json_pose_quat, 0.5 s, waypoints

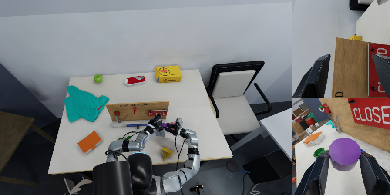R 345 -164 160, 44 89 -12, 76 -44 -47, 37. L 348 -128 282, 73 -67 -17, -28 -7 -96, 56. Camera -82 -23 1177, 55 -2 -84, -5 -100 -1
{"right": {"position": [0.345, -0.164, 0.160], "rotation": [0.477, -0.714, -0.224, -0.461], "gripper": 0.037}, "left": {"position": [0.348, -0.128, 0.282], "rotation": [0.185, -0.391, 0.656, -0.618], "gripper": 0.056}}

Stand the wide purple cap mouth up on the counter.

{"right": {"position": [0.323, -0.106, 0.173], "rotation": [0.652, -0.616, -0.157, -0.414], "gripper": 0.026}, "left": {"position": [0.292, -0.074, 0.285], "rotation": [-0.005, -0.349, 0.593, -0.726], "gripper": 0.055}}
